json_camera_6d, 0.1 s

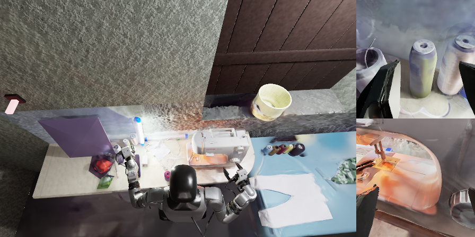R 309 286 1009, -38 -64 67, 92 -31 23, 80. L -344 187 1143, -41 -63 66, 91 -36 22, 51. Camera 1217, 1 -50 -86
{"right": {"position": [0.309, 0.286, 1.009], "rotation": [-0.057, -0.707, -0.704, 0.923, -0.306, 0.232], "gripper": 0.080}, "left": {"position": [-0.344, 0.187, 1.143], "rotation": [-0.102, -0.690, -0.717, 0.909, -0.358, 0.216], "gripper": 0.051}}

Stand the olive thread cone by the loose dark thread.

{"right": {"position": [0.309, 0.285, 1.009], "rotation": [-0.057, -0.707, -0.705, 0.923, -0.306, 0.232], "gripper": 0.080}, "left": {"position": [-0.349, 0.185, 1.142], "rotation": [-0.101, -0.681, -0.725, 0.901, -0.372, 0.223], "gripper": 0.051}}
